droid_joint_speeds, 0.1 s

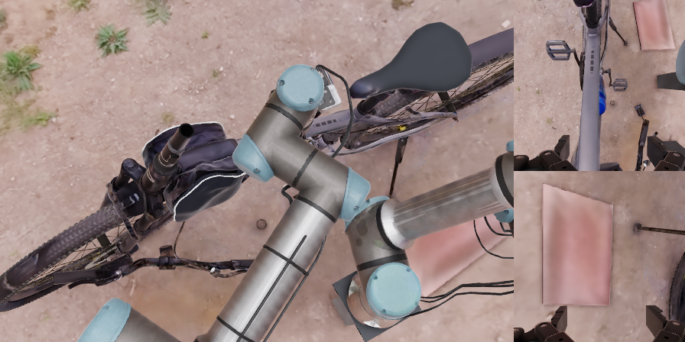R joints -15 -50 125 -160 -79 -23, 59 -709 296, 21 4 -98, 97 12 21, 88. L joints 28 -85 81 -89 -87 -146, 383 -175 812, 7 -1 -100, -99 9 -7, 88. Camera 50 76 2066, 23 -12 -97, -48 -88 0

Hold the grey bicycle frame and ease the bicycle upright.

[0.00, 0.00, 0.00, 0.00, 0.00, 0.00, 0.00, 0.03, 0.07, 0.19, -0.26, 0.00, 0.03, 0.00]
